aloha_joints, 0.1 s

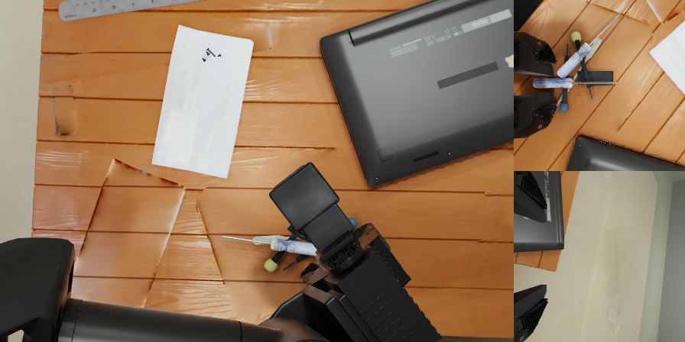R joints 7 -13 -17 -117 3 47 34, 493 -345 183, 81 20 -56, 25 -97 3, 82. L joints -45 11 -105 -95 126 -47 80, 265 -40 23, 13 10 -99, 61 -79 0, 24. Camera 284 -1 836, 10 7 -99, 2 -100 -7
[-0.781, 0.194, -1.834, -1.650, 2.198, -0.822, 1.391, 0.29, 0.130, -0.233, -0.289, -2.036, 0.047, 0.812, 0.590, 1.00]

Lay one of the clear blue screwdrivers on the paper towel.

[-0.781, 0.194, -1.834, -1.650, 2.198, -0.821, 1.391, 0.29, 0.130, -0.233, -0.289, -2.036, 0.047, 0.812, 0.590, 1.00]
